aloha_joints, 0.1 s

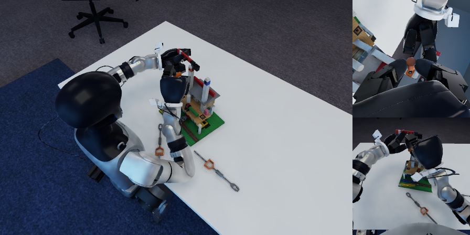R joints -35 -18 39 -28 -80 25 0, 321 27 248, 81 47 -36, 11 48 87, 11, tips -12 75 127, -12 95 124, -49 43 59. L joints -60 39 -36 31 -88 19 -12, 399 55 272, -16 -83 53, 98 -20 -1, 5, tips 4 76 123, 6 88 129, 46 40 57. Camera -106 -358 794, 43 39 -81, 67 -74 0
[-1.045, 0.682, -0.632, 0.543, -1.539, 0.336, -0.216, 0.05, 0.004, 0.076, 0.123, 0.006, 0.088, 0.129, 0.046, 0.040, 0.057, -0.605, -0.316, 0.683, -0.491, -1.392, 0.430, 0.001, 0.12, -0.012, 0.075, 0.127, -0.012, 0.095, 0.124, -0.049, 0.043, 0.059]

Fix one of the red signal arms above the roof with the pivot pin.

[-1.036, 0.679, -0.631, 0.540, -1.541, 0.336, -0.213, 0.00, 0.004, 0.076, 0.123, 0.006, 0.088, 0.129, 0.046, 0.040, 0.057, -0.605, -0.316, 0.683, -0.491, -1.392, 0.430, 0.001, 0.00, -0.012, 0.075, 0.127, -0.012, 0.095, 0.124, -0.049, 0.043, 0.059]
